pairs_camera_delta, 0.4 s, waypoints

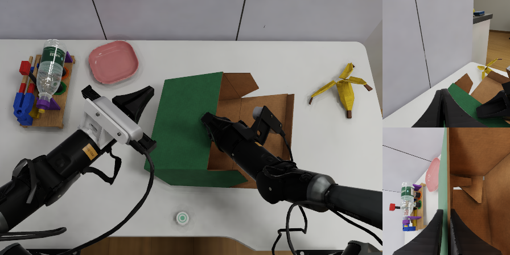R 39 -18 746, -52 -50 70, 55 43 72, 6. L -79 -61 620, 65 -64 41, 75 61 -25, 0. Camera 856, 1 -39 -92

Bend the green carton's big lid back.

R: position x=-12 y=-6 z=-3 rotation rx=+0.5 ry=-0.5 rz=-0.8 grip=-6 | L: position x=+1 y=-1 z=-1 rotation rx=+0.2 ry=+0.4 rz=-0.4
